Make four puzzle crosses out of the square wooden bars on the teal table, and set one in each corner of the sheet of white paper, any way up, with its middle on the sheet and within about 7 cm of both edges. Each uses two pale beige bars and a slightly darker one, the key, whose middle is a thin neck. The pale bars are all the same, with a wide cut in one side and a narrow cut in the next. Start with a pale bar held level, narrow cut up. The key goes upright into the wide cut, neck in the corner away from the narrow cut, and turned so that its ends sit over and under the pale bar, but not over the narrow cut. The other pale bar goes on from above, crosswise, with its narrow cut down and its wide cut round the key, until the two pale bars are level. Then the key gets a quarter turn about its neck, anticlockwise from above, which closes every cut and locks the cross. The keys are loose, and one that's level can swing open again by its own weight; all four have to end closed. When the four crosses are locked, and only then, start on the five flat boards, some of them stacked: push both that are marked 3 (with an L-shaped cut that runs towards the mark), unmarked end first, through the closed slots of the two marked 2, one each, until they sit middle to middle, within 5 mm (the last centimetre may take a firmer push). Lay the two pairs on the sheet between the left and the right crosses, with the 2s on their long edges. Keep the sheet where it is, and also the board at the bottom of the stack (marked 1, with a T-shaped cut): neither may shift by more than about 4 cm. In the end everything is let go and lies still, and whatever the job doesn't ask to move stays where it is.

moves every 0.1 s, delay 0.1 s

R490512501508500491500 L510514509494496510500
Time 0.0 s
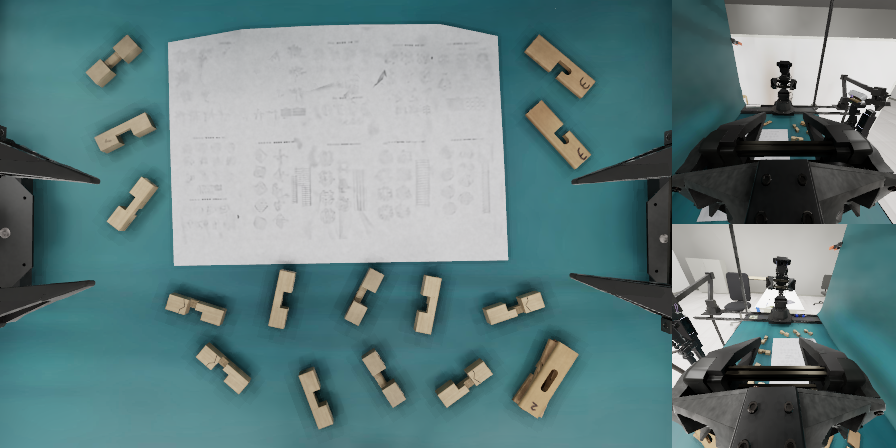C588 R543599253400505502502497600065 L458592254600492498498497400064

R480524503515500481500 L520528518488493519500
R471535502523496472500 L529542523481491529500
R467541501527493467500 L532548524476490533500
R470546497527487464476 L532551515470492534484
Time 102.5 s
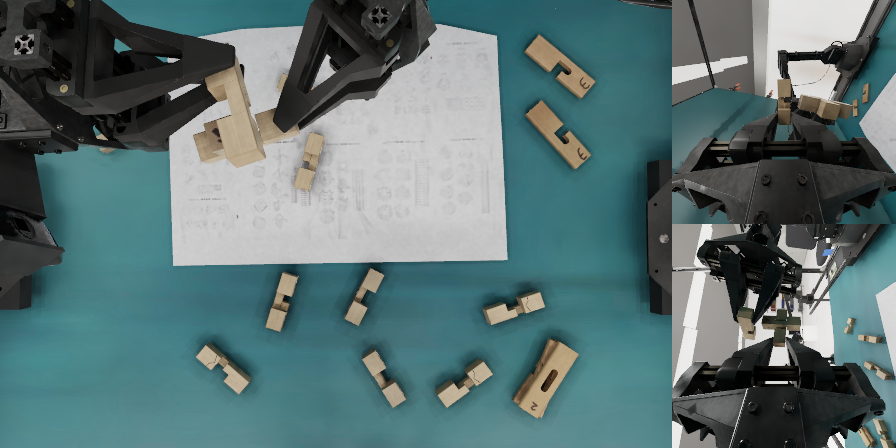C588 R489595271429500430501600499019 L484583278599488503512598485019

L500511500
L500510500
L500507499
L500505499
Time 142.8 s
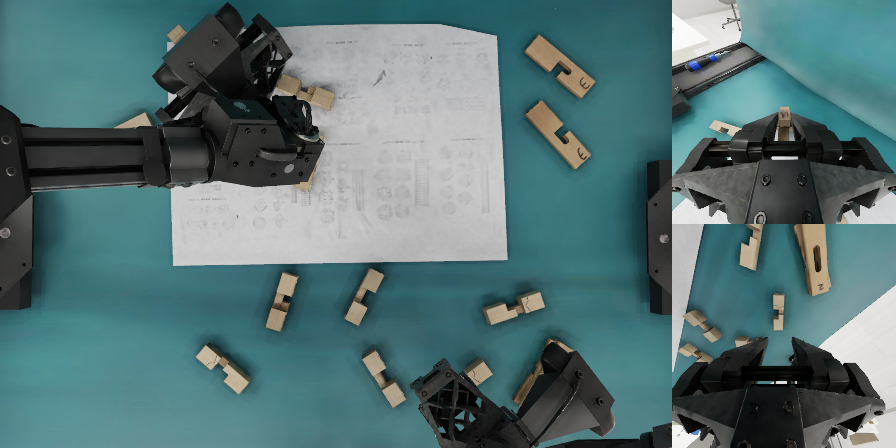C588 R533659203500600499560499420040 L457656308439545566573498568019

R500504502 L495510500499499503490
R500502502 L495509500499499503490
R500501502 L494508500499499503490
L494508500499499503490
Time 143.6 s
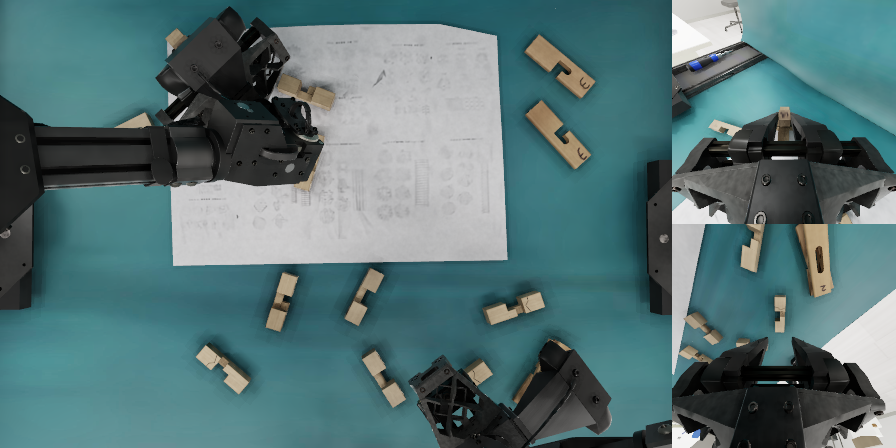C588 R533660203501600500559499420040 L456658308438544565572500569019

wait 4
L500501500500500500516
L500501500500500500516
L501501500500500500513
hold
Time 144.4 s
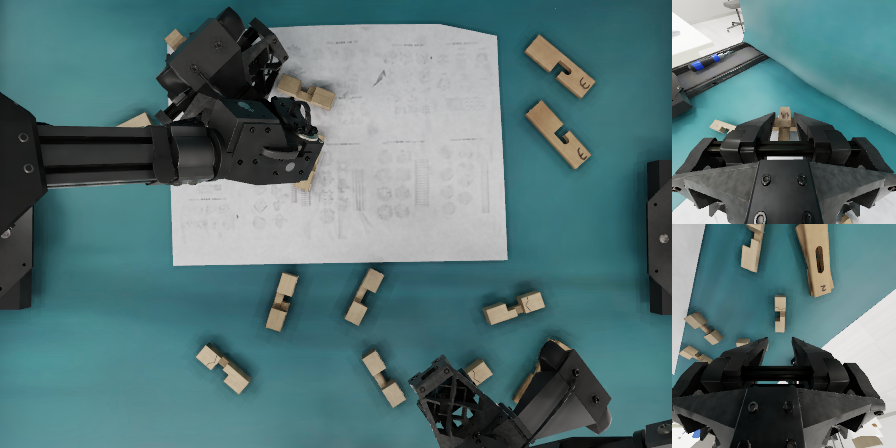C588 R533660203501600500559499419040 L455659307437544564572501570032

hold
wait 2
L511484489499500499500
L522470477498498498500
L516481460485487491500
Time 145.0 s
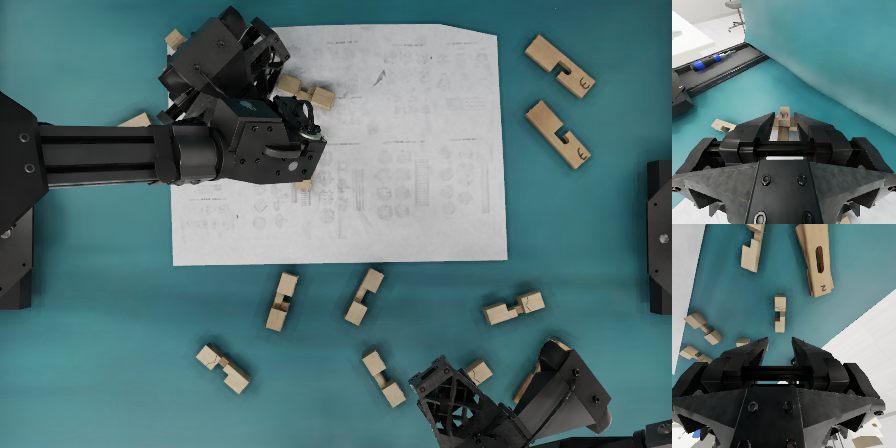C588 R533660203501600500559499419040 L457657306436544563570502571033

L508497449474476482500
L507505445467469476516
L511505445465466474516
L523498444465466473509
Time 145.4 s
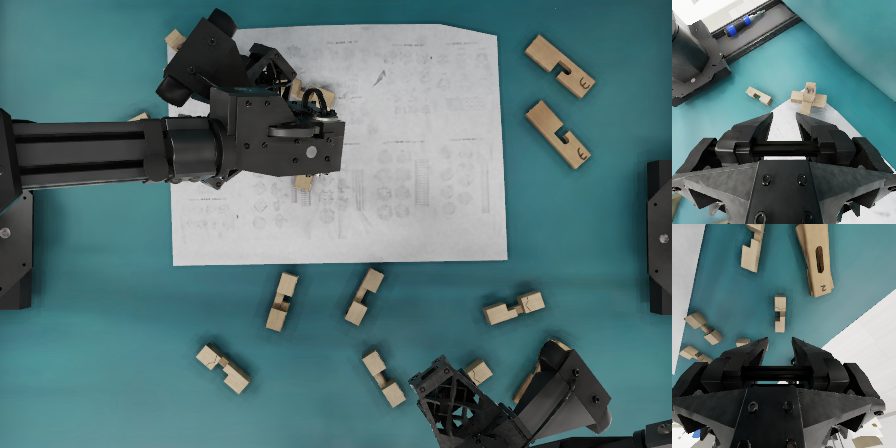C588 R533660203501600500559499419040 L459658289433569527550516585043

L533490443465466472500
L542480445465466473500
L549473448465465473500
L554464456465464475500
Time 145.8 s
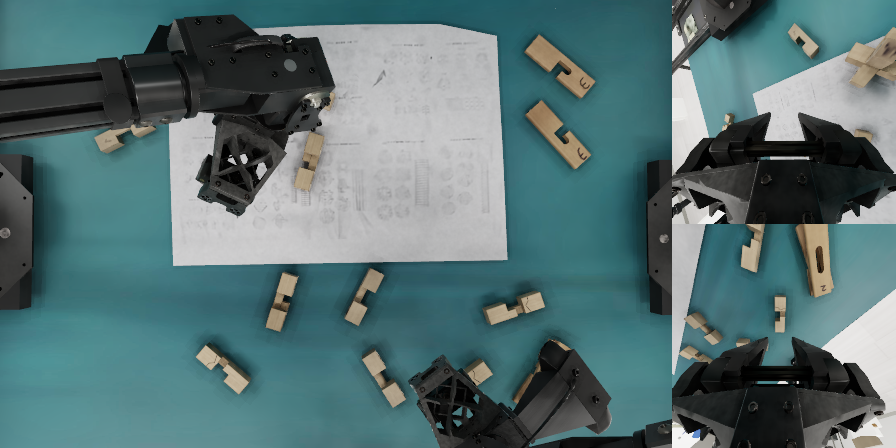C588 R533660203501600500559499419040 L471655267460583462519548586048

L558458462465463476500
L561450475464462478500
L561446485464462480500
L559444502463461482500
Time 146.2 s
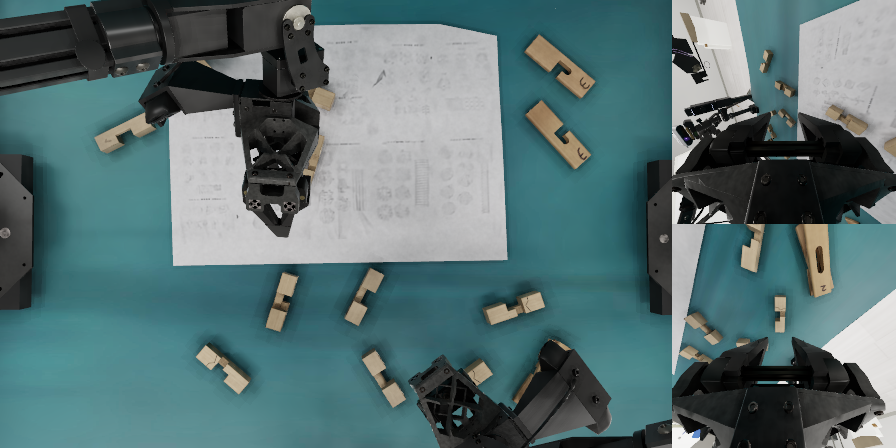C588 R533660203501600500559499419040 L488644257498566425502575566048

L558443514463460483500
L553445531463460485500
L549448543463461486500
L537459546469467489500
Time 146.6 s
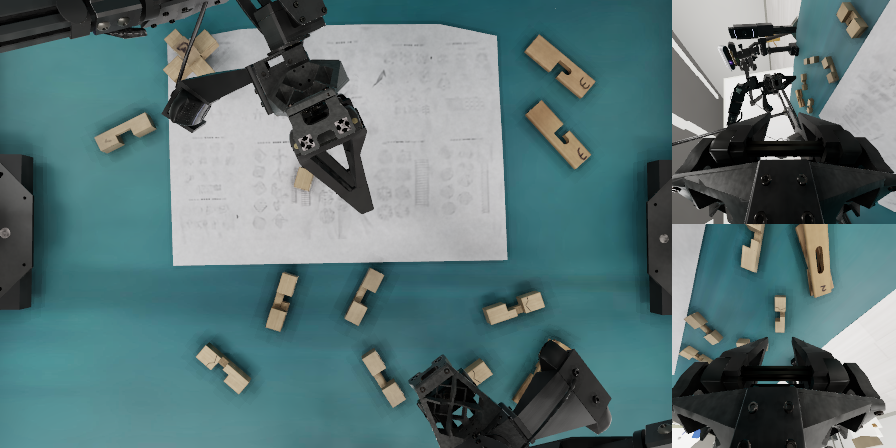C588 R533660203501600500559499419040 L508625262545526415496596528048

L526468543474473492500
L514481527484484496500
L507490513491492498500
L503497504495497500500
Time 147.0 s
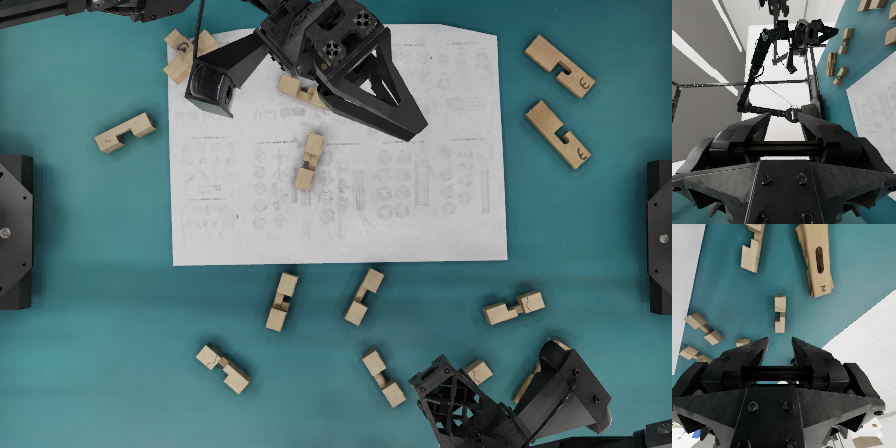C588 R533660203501600500559499419040 L516616274568502427500600503048

L501498501497498500500
L501498501497499501500
L501498501497499500500
L501498501
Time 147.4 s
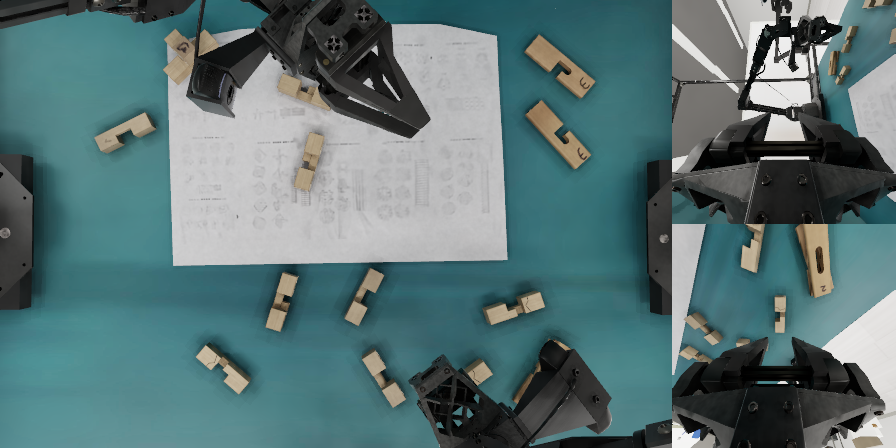C588 R533660203501600500559499419040 L517616275569501428500600501048

hold
hold
hold
hold
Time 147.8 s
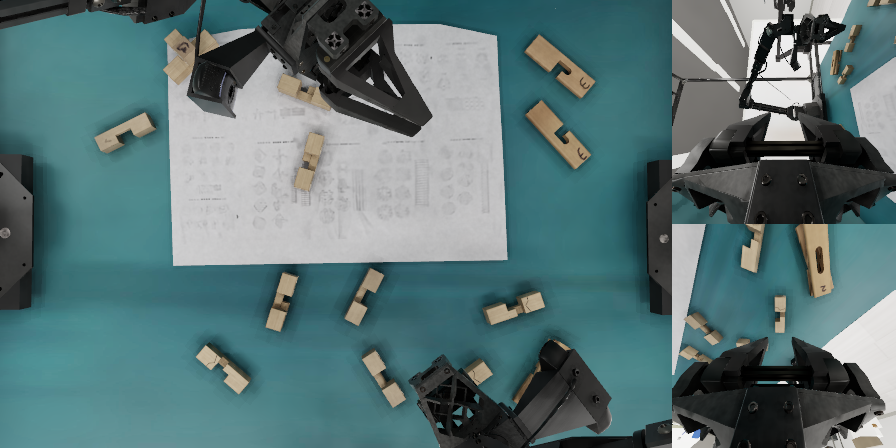C588 R533660203501600500559499419040 L517615275569499428501600500048

R498509501500502500500
R497518502500503500500
R498525502
R500526502
R502523502
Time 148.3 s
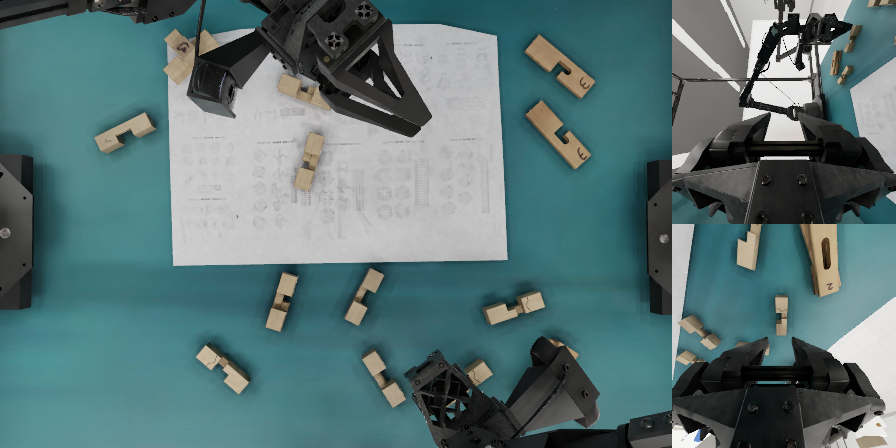C588 R532665204500600500558500418040 L517615275569499428501600500048

R502521501
R502516501
R502513501
R503510501
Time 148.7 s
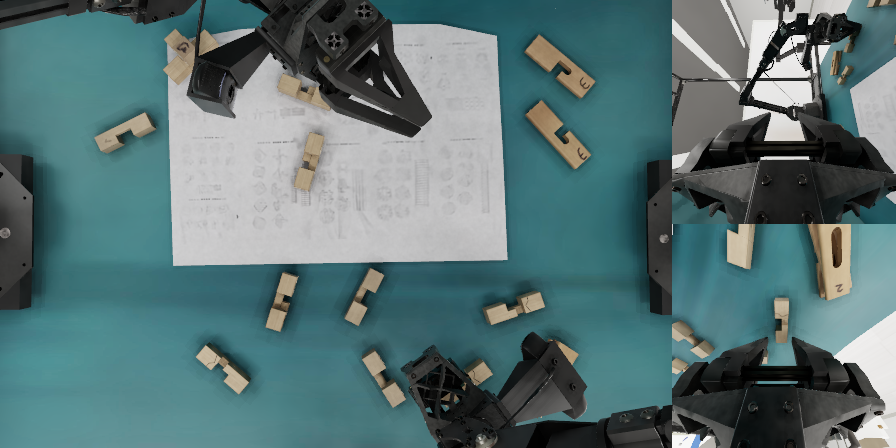C588 R532671204500600500557500418040 L517615275569499428500600500048

R502507501
R502505501
R502504501
R502504501
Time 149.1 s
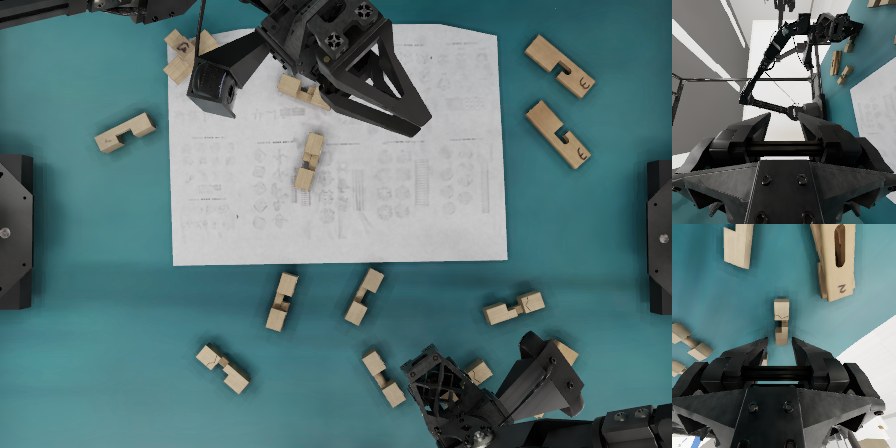C588 R532672204500600500557500418040 L517615275569499428500600500048

R502504501
R502503501
hold
hold
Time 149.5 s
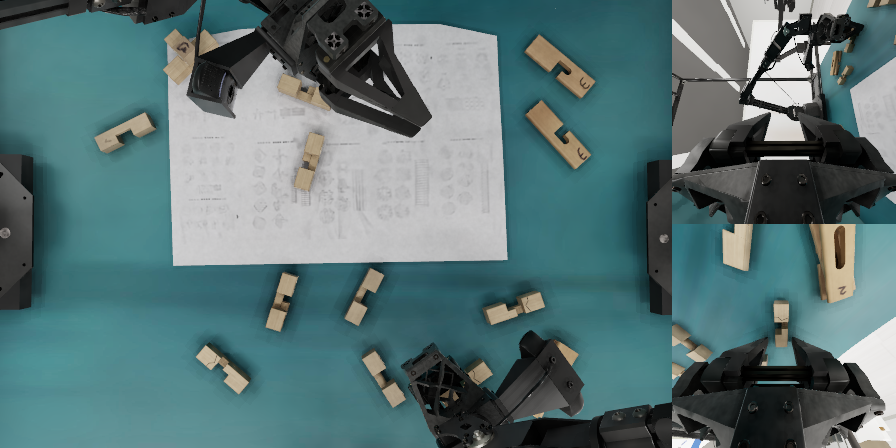C588 R533673204501600500557499418040 L517615275569499428500600500048

hold
hold
R500500500499500500461
R500500500499500500461
R500499500500500500475
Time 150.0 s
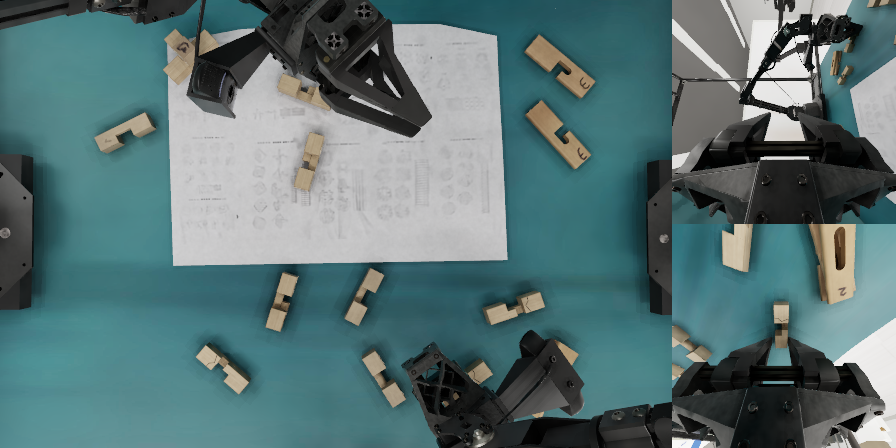C588 R533673204501600500557499418019 L517615275569499428500600500048

R499499500500500500483
R500499500500500500483
R500499500500500500483
R497477502500497500490
R494455505500494500490
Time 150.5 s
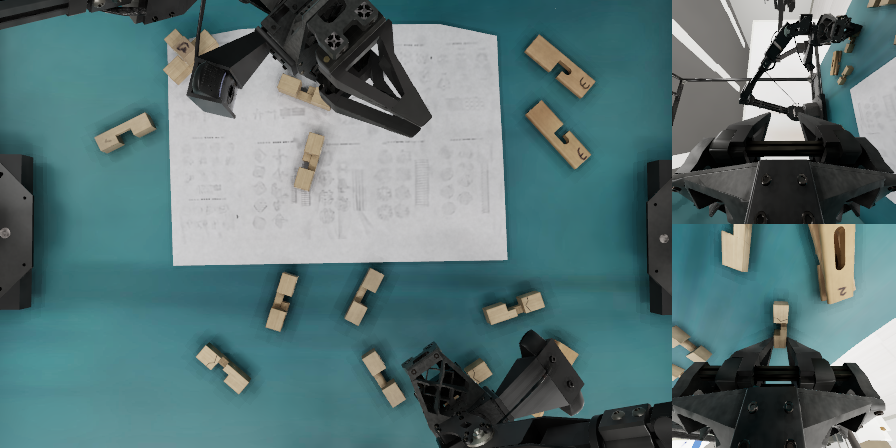C588 R533672205503600501558499418019 L517615275569499428500600500048

R481434520499481502490
R472425535498469503490
R469425551498462502490
R471427557498459502490
